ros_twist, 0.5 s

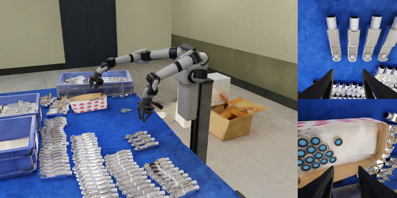R 652 -272 162, 41 -2 -91, 91 13 41, 36. L 453 326 133, 24 2 -97, -11 99 -1, 43. Camera 908 1703 787, -32 -88 -34, -94 34 0

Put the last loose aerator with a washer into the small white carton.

finished: true
